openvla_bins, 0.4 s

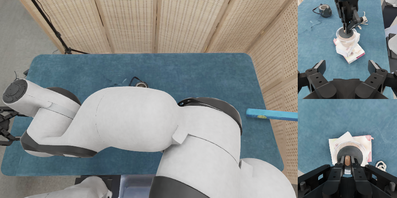R -335 103 704, 0 38 93, 79 -57 23, 11. L -491 109 644, 70 15 70, 17 91 -37, 85. Camera 854, 0 -37 -93

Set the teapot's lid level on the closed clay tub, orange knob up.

133 117 101 128 128 128 92 128 128 128 128 128 128 255
